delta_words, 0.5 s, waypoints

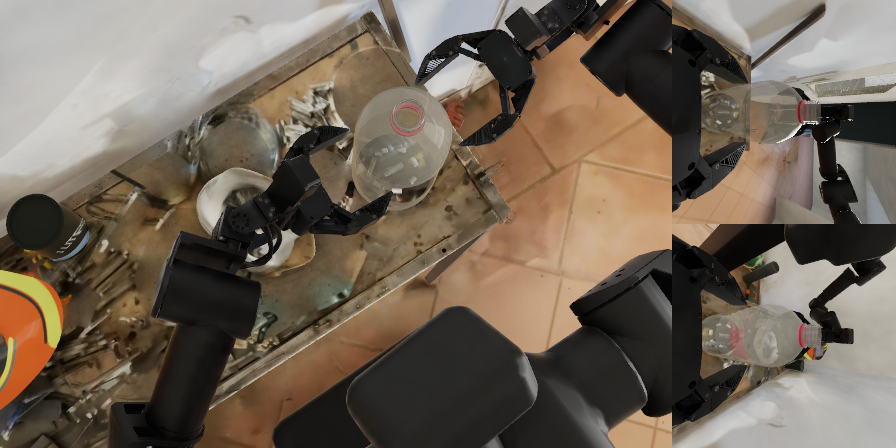R 135 1153 354, -75 42 -51, -56 -1 83, 103. L 55 1154 297, 75 42 51, 56 0 -83, 103. Camera 1350, 0 98 18, 100 0 0

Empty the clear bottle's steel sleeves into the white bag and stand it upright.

R left 3 near 3 tipaway 0 close 1 L right 3 away 3 tipaway 0
